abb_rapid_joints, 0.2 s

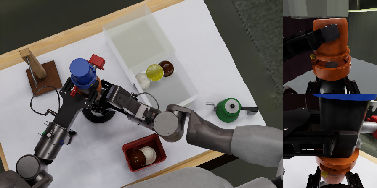R joints 9 30 -58 -90 23 -2 -12, 424 27 126, 73 61 -31, 65 -76 3, 52. L joints -54 48 110 -94 128 42 -15, 428 27 231, 65 -76 0, 76 65 0, 48. Camera 97 9 1214, 24 -10 -97, -39 -92 0
T_ROB_R: MoveAbsJ [9.3,29.9,-58.3,-89.6,23.4,-1.9,-12.3], vmax, fine, tool0;
T_ROB_R: g_MoveTo 52.0;
T_ROB_L: MoveAbsJ [-53.5,48.1,110.0,-93.8,127.9,42.0,-15.4], vmax, fine, tool0;
T_ROB_L: g_MoveTo 48.0;

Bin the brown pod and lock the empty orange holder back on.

T_ROB_R: MoveAbsJ [9.8,30.7,-58.7,-92.4,22.1,1.8,-14.0], vmax, fine, tool0;
T_ROB_R: g_MoveTo 37.3;
T_ROB_L: g_MoveTo 33.6;
